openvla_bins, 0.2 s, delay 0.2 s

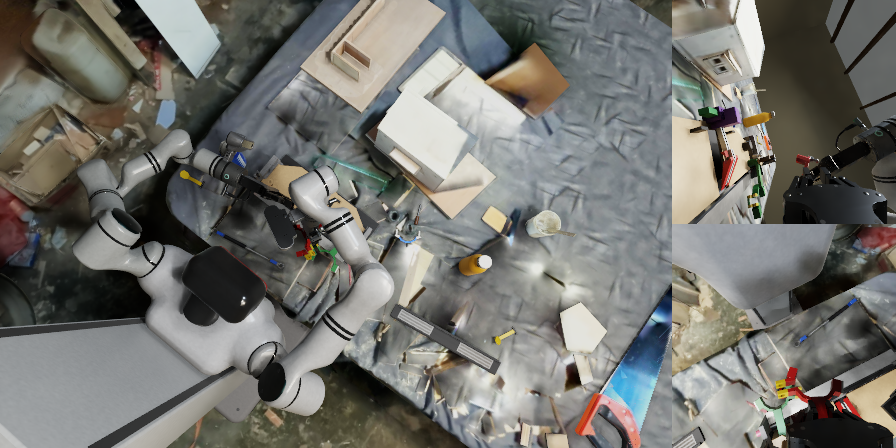R -71 20 1141, -11 29 95, -45 -87 21, 16. L -121 -55 1138, 89 45 -11, -16 8 -98, 20. Camera 1321, 0 -17 -98

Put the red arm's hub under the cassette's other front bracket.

134 128 122 130 119 127 0 130 134 127 129 133 123 83
